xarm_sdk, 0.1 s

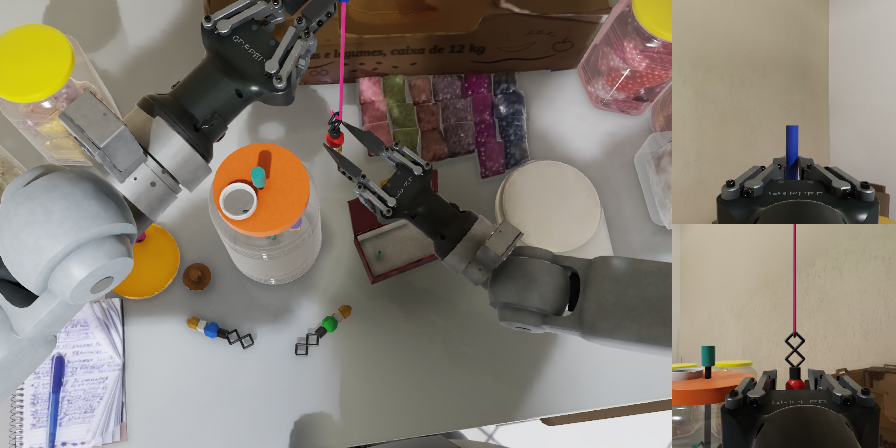R 463 -15 229, 75 64 14, 65 -76 0, 34. L 462 -12 532, 59 -80 11, -80 -60 0, 14. Camera 100 53 980, 32 -6 -95, -17 -99 0
right.set_servo_cartesian([462.6, -15.4, 228.5, 1.2, -82.1, -140.6])
right.set_gripper_position(288)
left.set_servo_cartesian([462.2, -12.0, 531.6, -0.7, -83.9, 127.4])
left.set_gripper_position(113)

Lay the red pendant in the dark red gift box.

right.set_servo_cartesian([466.5, -13.3, 228.3, 0.5, -82.0, -140.5])
right.set_gripper_position(24)
left.set_servo_cartesian([462.3, -11.9, 531.2, -0.8, -83.9, 127.5])
left.set_gripper_position(0)
